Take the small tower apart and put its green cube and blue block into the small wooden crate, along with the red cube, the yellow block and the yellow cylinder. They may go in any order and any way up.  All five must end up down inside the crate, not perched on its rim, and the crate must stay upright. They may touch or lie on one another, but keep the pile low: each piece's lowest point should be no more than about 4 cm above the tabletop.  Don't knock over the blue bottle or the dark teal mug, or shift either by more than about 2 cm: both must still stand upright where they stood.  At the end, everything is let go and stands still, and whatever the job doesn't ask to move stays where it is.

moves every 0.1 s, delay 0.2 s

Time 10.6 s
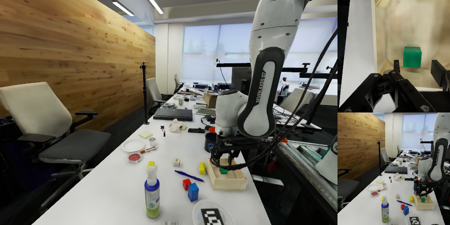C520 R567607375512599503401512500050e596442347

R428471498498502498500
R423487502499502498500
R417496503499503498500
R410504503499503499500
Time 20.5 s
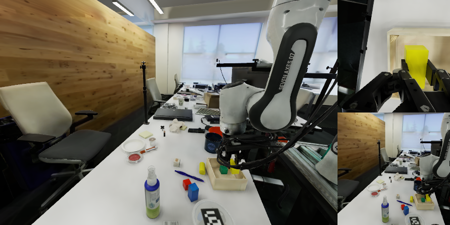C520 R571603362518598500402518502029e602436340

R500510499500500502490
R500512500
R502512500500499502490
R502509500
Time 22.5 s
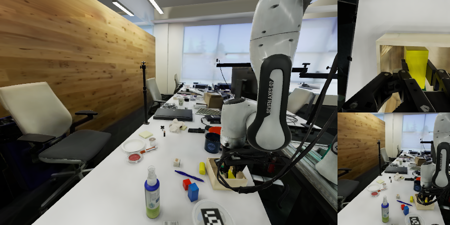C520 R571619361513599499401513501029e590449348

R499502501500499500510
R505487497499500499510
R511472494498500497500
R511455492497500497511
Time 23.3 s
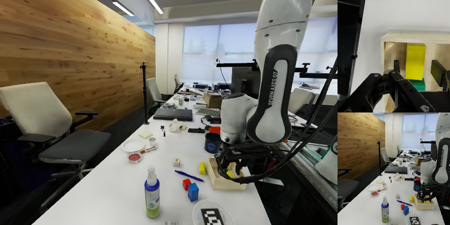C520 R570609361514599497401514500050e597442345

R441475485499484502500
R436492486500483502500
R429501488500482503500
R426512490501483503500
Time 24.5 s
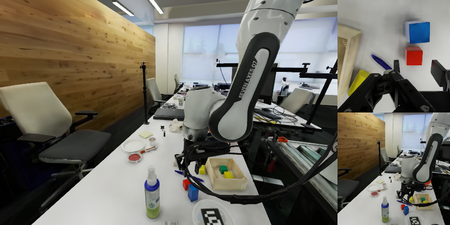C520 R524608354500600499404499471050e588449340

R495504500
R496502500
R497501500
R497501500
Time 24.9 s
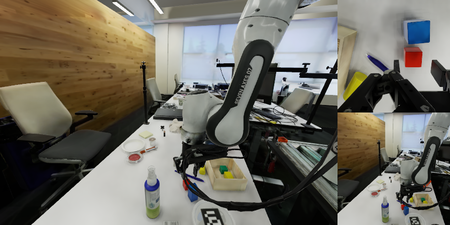C520 R523610354500600499404499471050e586451340

R498501500
R498502500
R498502500
R499502500
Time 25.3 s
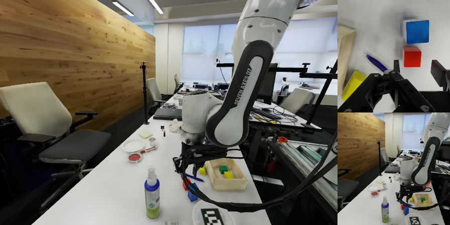C520 R523610354500600500405499469050e586451340

R499502500
hold
hold
hold
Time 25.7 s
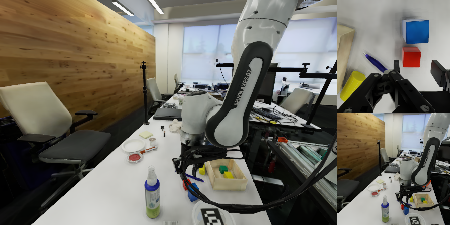C520 R523611354500600500405500469050e585452340

hold
hold
hold
hold
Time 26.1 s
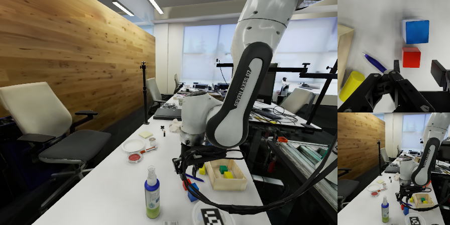C520 R522611354500600500405500469050e585452340

hold
hold
hold
hold
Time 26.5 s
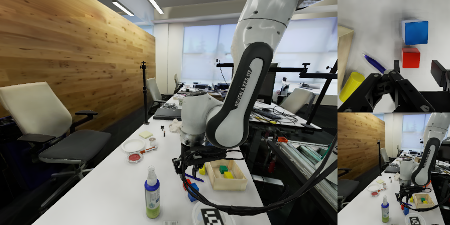C520 R522611354500600500405500469050e585452340

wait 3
R496510501
R492521502500500501500
R493527501
R495531500
R499527499
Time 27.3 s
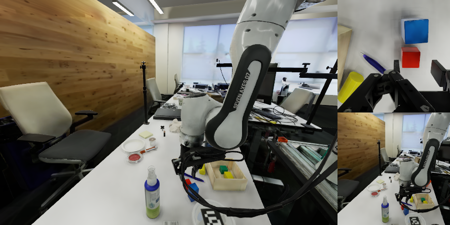C520 R521614354499600501405499469050e583455340

R500522498
R501513497499500499500
R501505496
R499501496498500499460
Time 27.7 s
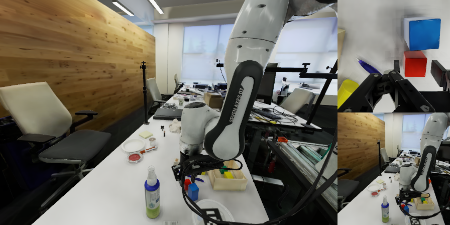C520 R522622355500600501405500469050e580460341

R499499496498500500460
R500499496498500500460
R500499497498500499463
R505482496498500498471
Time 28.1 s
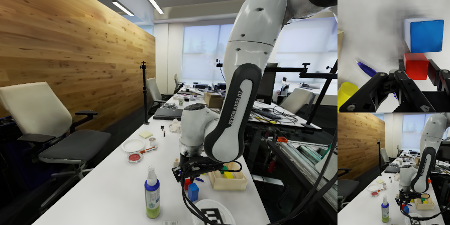C520 R522622354500600501405500469030e579461341

R510466496498499497471
R517446504499488496471
R524430512501477495490
R535425523504465497490
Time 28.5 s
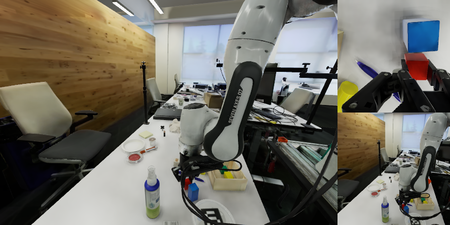C520 R521619354500600501406501467030e582457341

R543427529505458498490
R553438529506454499490
R560448527506452499490
R568461523506451499490
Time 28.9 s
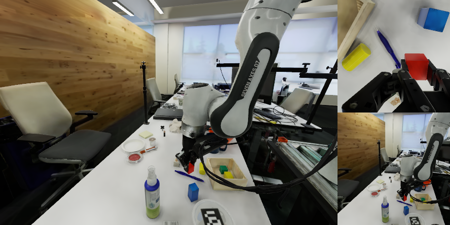C520 R527601362500600507424504435030e593445342

R572470519506450499490
R583488511505452499490
R591501503504454498490
R573514495502466498490
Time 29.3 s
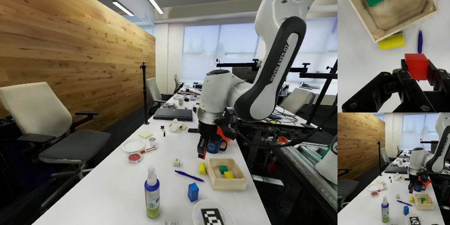C520 R544593371497599513464512407030e604436344

R549522489501477499490
R515519492501487501490
R493517499502492502490
R488514504502495502490
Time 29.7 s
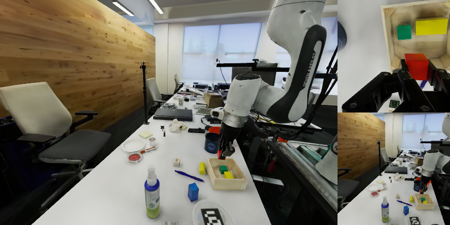C520 R563598370495599514491514401030e605435343

R489512507501497501490
R493509507
R495506505
R496504503
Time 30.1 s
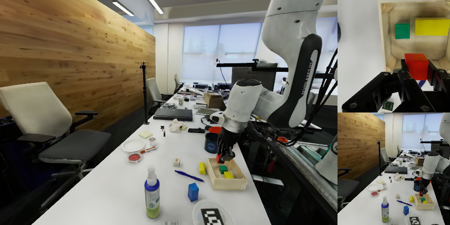C520 R560601370494599516495515401030e599438340

R497503502
R498502502
R498502501
R498502501
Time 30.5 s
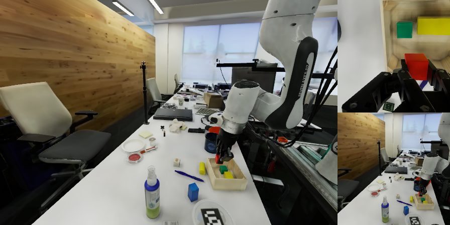C520 R560602371494599516495516401030e598440340

R497503501
R498503502
R498503502
R499502501
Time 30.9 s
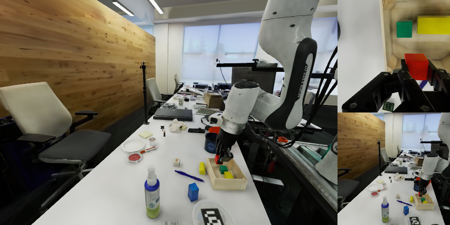C520 R559603371493599515495515401030e597440341

hold
hold
hold
hold
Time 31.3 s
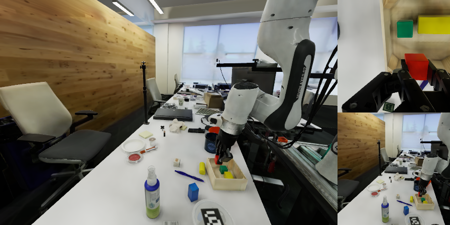C520 R559603371493599515495515401030e596442341

R496511503500500502490
R492522504501499503490
R493531506
R496536507
R498534506
R498530505
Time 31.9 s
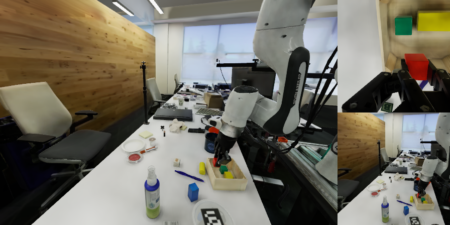C520 R558609371490599514495514401030e590447340

R501523503
R503517501501501499490
R502511500
R500508500
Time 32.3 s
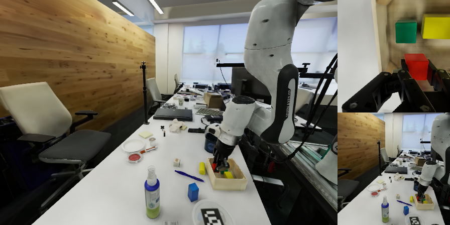C520 R558617372491598515495514401030e583455339

R498505500
R498504501
R499503501501501500514
R499502501501501500509
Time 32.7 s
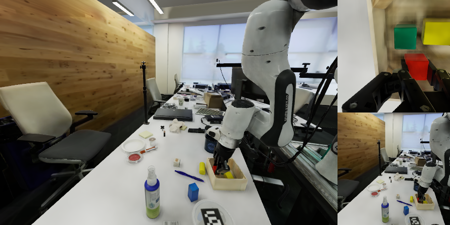C520 R559619372492599515496514401030e581457339

R503486500501502499509
R508471499501503497500
R508447500500505495540
R508426502499506492540
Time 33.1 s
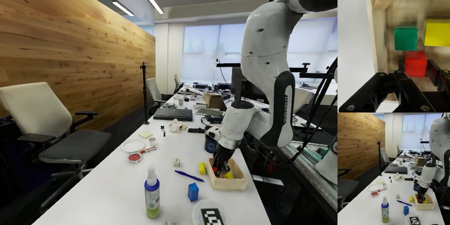C520 R559619372492599515496515401038e583455340

R492419509494509486540
R477417519491512482530
R470452521486515475521e540479540
R463488516480517469511
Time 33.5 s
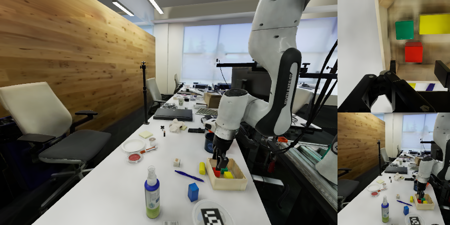C520 R557605373503599513489513401069e595444347

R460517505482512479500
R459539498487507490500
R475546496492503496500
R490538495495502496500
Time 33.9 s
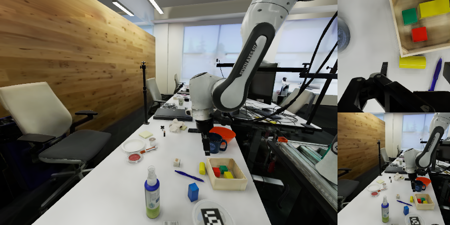C520 R545599380522598498477503403080e600442357

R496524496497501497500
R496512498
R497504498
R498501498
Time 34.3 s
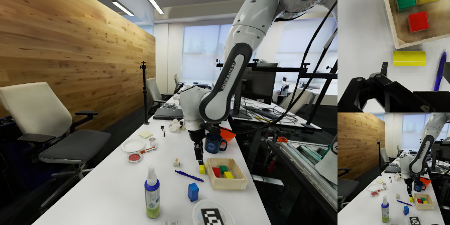C520 R543610379525597494476500403080e593451362

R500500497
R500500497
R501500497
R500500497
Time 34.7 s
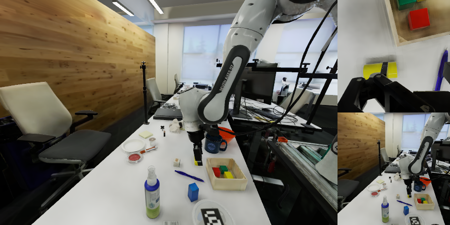C520 R542611379525597494476500403080e592452362

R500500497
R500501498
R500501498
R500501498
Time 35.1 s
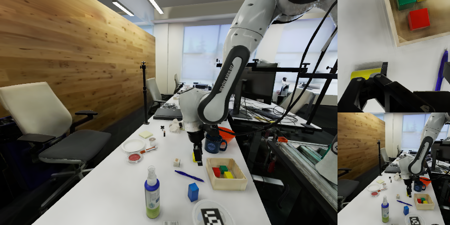C520 R542611379525597494475500403080e592453362

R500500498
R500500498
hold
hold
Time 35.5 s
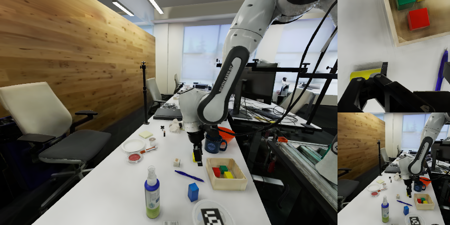C520 R542611379525597493475500403080e592453362

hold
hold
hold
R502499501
